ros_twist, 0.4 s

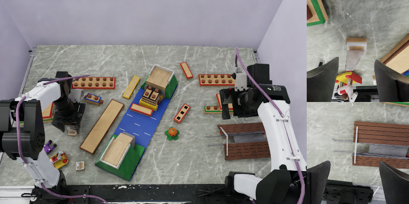R 243 -312 185, 42 6 -91, 11 -99 -1, 78. L 261 303 39, 0 -2 -100, -10 -99 2, 57. Camera -189 9 974, 52 -4 -85, -2 -100 3

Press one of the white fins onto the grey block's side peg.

right_twist: {linear: {x: 0.000, y: 0.000, z: 0.000}, angular: {x: 0.00, y: 0.00, z: 0.00}}
right_gripper: {position: 0.079}
left_twist: {linear: {x: 0.002, y: 0.000, z: -0.030}, angular: {x: 0.00, y: 0.00, z: 0.00}}
left_gripper: {position: 0.058}
